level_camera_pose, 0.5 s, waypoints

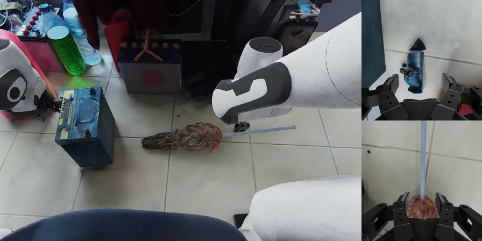R 184 682 420, 0 100 0, 7 0 -100, 45. L -461 729 471, 0 100 0, -99 0 -13, 70. Camera 812, 0 85 53, 100 0 0
R546671355500600500507500400045 L385682368500600500401500487070

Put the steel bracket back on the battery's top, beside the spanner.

L386695368500600500401500487070
